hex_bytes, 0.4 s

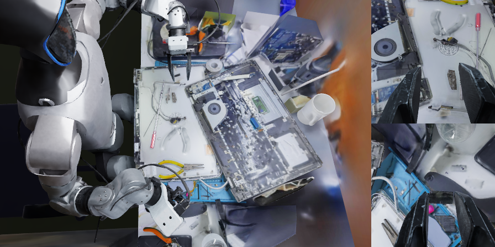R -8 636 -10, 61 75 -27, -67 31 -67, 23. L -14 613 351, 8 53 -85, -100 3 -8, 34. Camera 712, 0 95 32, 100 0 0

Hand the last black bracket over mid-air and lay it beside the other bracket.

6D65A3728B366C88B6FFF9067B99397C899A85897C
